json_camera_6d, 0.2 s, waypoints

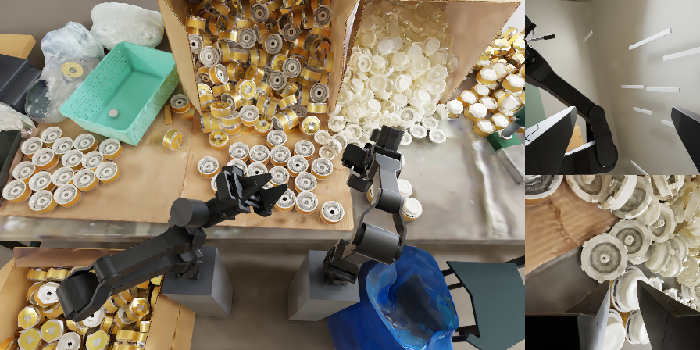R 324 -52 997, 10 -16 98, 41 -89 -19, 22. L 27 17 660, 85 -42 -32, -45 -28 -85, 78. Camera 940, 1 -48 -88
{"right": {"position": [0.324, -0.052, 0.997], "rotation": [-0.908, -0.419, 0.020, 0.408, -0.894, -0.186], "gripper": 0.022}, "left": {"position": [0.027, 0.017, 0.660], "rotation": [-0.262, -0.865, 0.427, -0.453, -0.280, -0.846], "gripper": 0.078}}

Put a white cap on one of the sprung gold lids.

{"right": {"position": [0.325, -0.060, 1.021], "rotation": [-0.899, -0.434, -0.054, 0.435, -0.877, -0.204], "gripper": 0.022}, "left": {"position": [0.029, 0.002, 0.670], "rotation": [-0.266, -0.864, 0.428, -0.448, -0.282, -0.848], "gripper": 0.078}}
